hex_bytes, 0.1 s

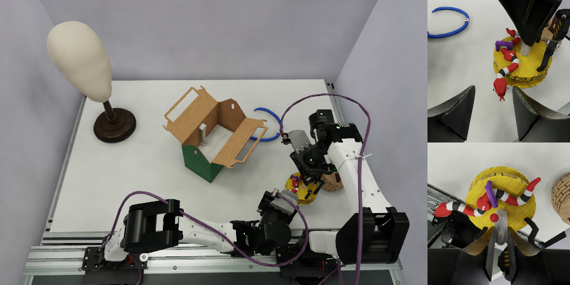R 301 797 360, -11 99 10, 82 4 57, 16. L 215 814 307, 48 14 87, 88 -1 -48, 50. Camera 952, 1 85 53, 100 -1 0

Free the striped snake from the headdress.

8058077F97FA809801FFF8027FF8078008008007B4
